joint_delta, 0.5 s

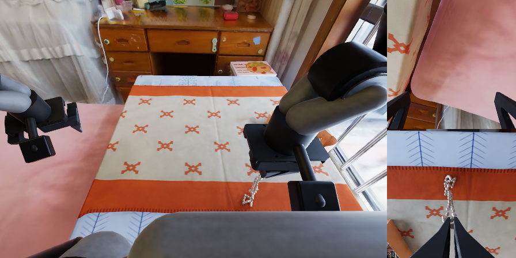R joints -125 66 -105 -137 0 -33 -65, 224 -70 157, -1 0 -100, 0 100 0, 4. L joints 59 91 96 -111 14 -65 -99, 361 400 106, 23 10 -97, -43 90 -1, 89. Torso joints 455. Base. Camera 65 61 438, 69 -1 -73, -1 -100 0

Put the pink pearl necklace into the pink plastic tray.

R482536561586606386404496
